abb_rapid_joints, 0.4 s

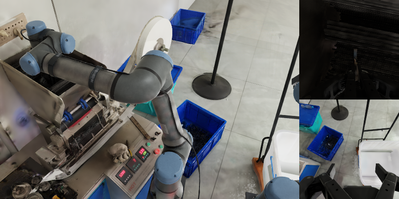R joints -72 -54 -111 -77 82 14, 373 -278 521, 49 1 -87, 2 -100 0, 88. L joints -8 -107 -68 -94 93 -1, 203 818 434, -6 2 -100, 99 -13 -6, 7. Camera -536 168 1212, 69 17 -70, 24 -97 0
T_ROB_R: MoveAbsJ [-71.8,-53.7,-111.4,-76.9,82.0,13.8], vmax, fine, tool0;
T_ROB_R: g_MoveTo 87.6;
T_ROB_L: MoveAbsJ [-7.7,-107.2,-68.3,-93.8,93.4,-1.5], vmax, fine, tool0;
T_ROB_L: g_MoveTo 7.3;

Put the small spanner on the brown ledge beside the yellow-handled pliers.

T_ROB_L: MoveAbsJ [-8.2,-108.9,-49.8,-110.6,92.3,1.1], vmax, fine, tool0;
T_ROB_L: g_MoveTo 0.0;
